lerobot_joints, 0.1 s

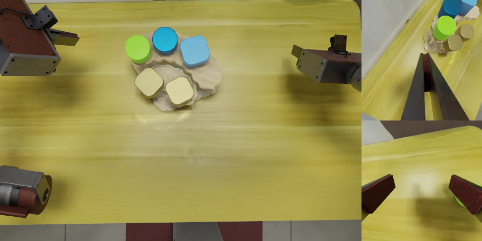R joints 14 97 -66 -87 50 23 137, 570 -262 87, 51 12 -85, -1 -99 -15, 83. L joints -124 -91 100 -105 -34 116 21, 558 276 201, 18 -47 -86, -81 -57 14, 0. Camera 377 50 742, 4 1 -100, 1 -100 -1
{"right_j1.pos": 13.8, "right_j2.pos": 96.5, "right_j3.pos": -66.2, "right_j4.pos": -86.9, "right_j5.pos": 49.7, "right_j6.pos": 23.2, "right_j7.pos": 136.5, "right_grip.pos": 99, "left_j1.pos": -123.7, "left_j2.pos": -91.2, "left_j3.pos": 100.4, "left_j4.pos": -104.7, "left_j5.pos": -34.4, "left_j6.pos": 116.4, "left_j7.pos": 21.0, "left_grip.pos": 0}

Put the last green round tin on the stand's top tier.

{"right_j1.pos": 13.7, "right_j2.pos": 96.1, "right_j3.pos": -68.9, "right_j4.pos": -89.4, "right_j5.pos": 56.6, "right_j6.pos": 29.2, "right_j7.pos": 137.3, "right_grip.pos": 100, "left_j1.pos": -123.7, "left_j2.pos": -91.2, "left_j3.pos": 100.4, "left_j4.pos": -104.7, "left_j5.pos": -34.4, "left_j6.pos": 116.4, "left_j7.pos": 21.0, "left_grip.pos": 0}
